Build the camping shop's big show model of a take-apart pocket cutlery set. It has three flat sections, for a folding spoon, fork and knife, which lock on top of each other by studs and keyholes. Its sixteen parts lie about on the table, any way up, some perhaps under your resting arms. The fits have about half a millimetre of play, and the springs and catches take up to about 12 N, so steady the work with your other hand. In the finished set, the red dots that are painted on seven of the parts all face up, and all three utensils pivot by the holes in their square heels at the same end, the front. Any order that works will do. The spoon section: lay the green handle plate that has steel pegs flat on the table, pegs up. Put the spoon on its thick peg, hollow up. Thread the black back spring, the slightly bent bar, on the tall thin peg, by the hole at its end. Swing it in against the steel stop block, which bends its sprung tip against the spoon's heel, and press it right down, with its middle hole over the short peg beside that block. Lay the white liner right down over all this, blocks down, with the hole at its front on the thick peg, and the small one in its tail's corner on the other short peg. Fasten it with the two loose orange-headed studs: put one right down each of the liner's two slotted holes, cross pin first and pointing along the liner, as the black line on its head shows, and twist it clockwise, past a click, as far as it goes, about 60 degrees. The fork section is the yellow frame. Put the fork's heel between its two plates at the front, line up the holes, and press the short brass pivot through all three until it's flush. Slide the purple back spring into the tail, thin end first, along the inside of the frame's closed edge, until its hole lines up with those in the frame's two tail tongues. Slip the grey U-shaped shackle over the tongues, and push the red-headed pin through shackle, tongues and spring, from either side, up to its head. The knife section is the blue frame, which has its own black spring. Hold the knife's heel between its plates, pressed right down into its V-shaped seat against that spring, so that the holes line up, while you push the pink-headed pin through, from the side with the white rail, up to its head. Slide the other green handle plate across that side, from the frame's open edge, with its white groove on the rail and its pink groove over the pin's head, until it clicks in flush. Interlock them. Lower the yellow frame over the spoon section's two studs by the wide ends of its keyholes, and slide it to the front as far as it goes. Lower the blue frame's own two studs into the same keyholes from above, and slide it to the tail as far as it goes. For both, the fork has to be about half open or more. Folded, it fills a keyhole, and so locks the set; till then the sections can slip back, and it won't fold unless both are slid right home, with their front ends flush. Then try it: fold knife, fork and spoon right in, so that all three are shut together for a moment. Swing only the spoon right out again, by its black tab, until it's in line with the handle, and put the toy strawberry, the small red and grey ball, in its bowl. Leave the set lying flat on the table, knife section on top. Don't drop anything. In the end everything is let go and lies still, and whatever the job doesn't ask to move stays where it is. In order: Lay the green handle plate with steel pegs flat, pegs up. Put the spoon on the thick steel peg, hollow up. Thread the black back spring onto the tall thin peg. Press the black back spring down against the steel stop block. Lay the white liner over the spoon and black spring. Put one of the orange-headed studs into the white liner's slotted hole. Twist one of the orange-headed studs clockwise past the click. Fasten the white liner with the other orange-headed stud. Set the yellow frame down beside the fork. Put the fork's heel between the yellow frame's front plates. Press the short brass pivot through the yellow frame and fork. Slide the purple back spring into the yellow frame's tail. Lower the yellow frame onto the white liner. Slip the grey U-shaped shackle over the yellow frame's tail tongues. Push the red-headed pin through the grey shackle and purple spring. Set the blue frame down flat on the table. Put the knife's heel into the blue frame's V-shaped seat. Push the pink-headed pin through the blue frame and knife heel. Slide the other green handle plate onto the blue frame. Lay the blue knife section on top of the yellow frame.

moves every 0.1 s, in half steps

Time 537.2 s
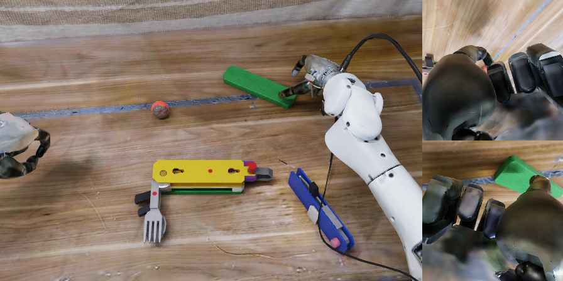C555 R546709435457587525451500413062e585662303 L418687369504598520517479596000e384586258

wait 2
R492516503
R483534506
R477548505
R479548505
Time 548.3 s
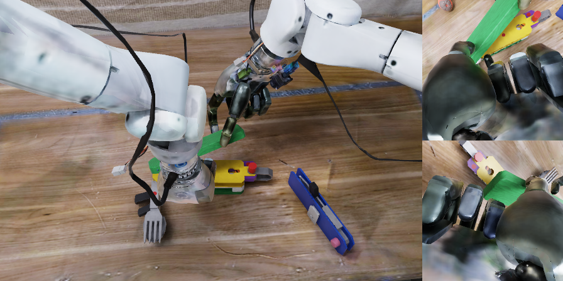C555 R505682379482575436520439423051e592608330 L484681364505556583533577446024e442553306

L501508506
L499508508
L499510510
L499510510
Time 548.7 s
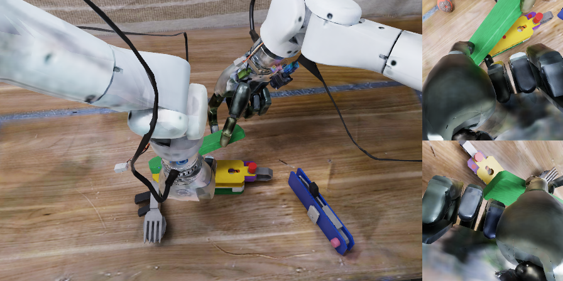C555 R505682379482575436520439423051e592608330 L485683366505556583533577446024e443554307

L499506504500500500474
L498504502500500500474
L498502500500500500490
L498502500500500500490
L498502500500500500490
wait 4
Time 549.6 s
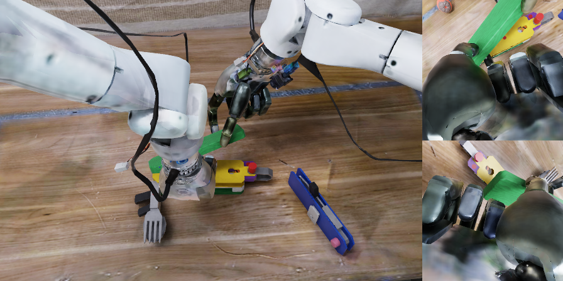C555 R505682379482575436520439423051e592608330 L485683367505556583533577446013e443555307

R500500500498500500516
R500500500498500500516
R500500500500500500515
hold
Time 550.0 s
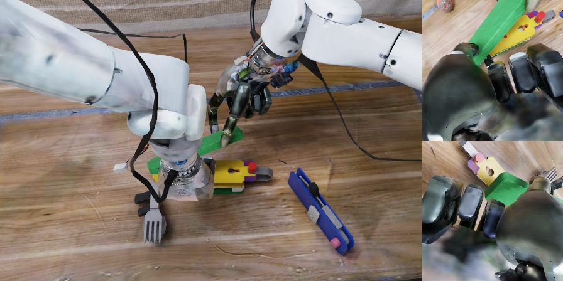C555 R505682379482574435520438424062e592608330 L484684366505556582533577445013e443555307

L504498501
L502498500
hold
R504482515
R508466529 L504498503
